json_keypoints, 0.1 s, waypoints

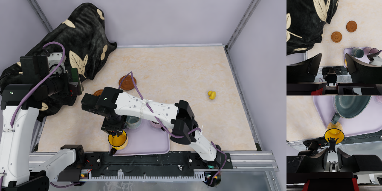R 98 127 153, 3 6 -100, -22 -97 -6, 33. L 247 297 284, 70 -5 -71, -1 -100 6, 87. Camera -113 -17 855, 49 2 -87, 0 -100 -2
{"right": {"points": [94.1, 120.7, 273.0, 104.0, 153.5, 154.9, 92.4, 101.4, 151.6]}, "left": {"points": [163.1, 303.0, 369.7, 246.2, 243.4, 287.1, 247.5, 350.2, 280.6]}}

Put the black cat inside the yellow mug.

{"right": {"points": [85.7, 125.1, 267.3, 88.3, 137.2, 147.5, 84.1, 117.6, 147.1]}, "left": {"points": [162.3, 303.3, 369.6, 245.8, 243.7, 287.5, 246.9, 350.5, 280.9]}}
